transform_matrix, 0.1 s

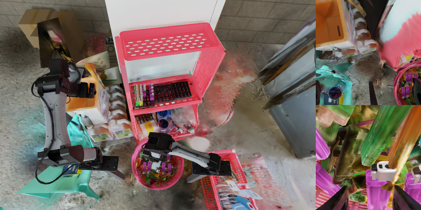R 121 -25 -320, 24 -6 -97, 21 98 -1, 47. L 272 347 303, 47 -2 -88, -2 -100 1, 98. Camera -161 -19 981, 48 2 -88, 4 -100 0
right matrix: -0.947 0.209 0.242 0.121 0.200 0.978 -0.064 -0.025 -0.250 -0.012 -0.968 -0.320; gripper: 0.047
left matrix: 0.882 -0.019 0.471 0.272 -0.010 -1.000 -0.021 0.347 0.471 0.013 -0.882 0.303; gripper: 0.098

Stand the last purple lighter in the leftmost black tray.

right matrix: -0.945 0.214 0.248 0.121 0.204 0.977 -0.067 -0.026 -0.257 -0.013 -0.966 -0.319; gripper: 0.041
left matrix: 0.882 -0.020 0.472 0.272 -0.011 -1.000 -0.021 0.347 0.472 0.013 -0.882 0.303
